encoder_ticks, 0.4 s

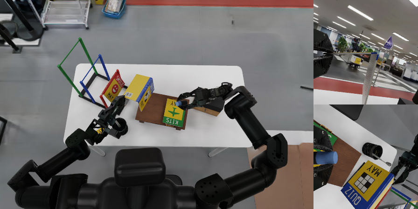R joints -67 -67 69 -94 -32 -9 67, 460 -177 285, 0 75 -66, 92 26 30, 24. L joints -4 60 -36 -125 -24 12 16, 492 124 276, 85 -52 2, -17 -31 -93, 3. Camera 35 -48 1315, 37 -1 -93, 2 -100 2
1291,1291,2830,978,1680,1945,2808,24,2007,2726,1640,628,1780,2180,2228,3

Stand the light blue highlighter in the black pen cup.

1291,1291,2830,978,1680,1945,2808,14,2009,2738,1727,717,2078,1966,2197,0
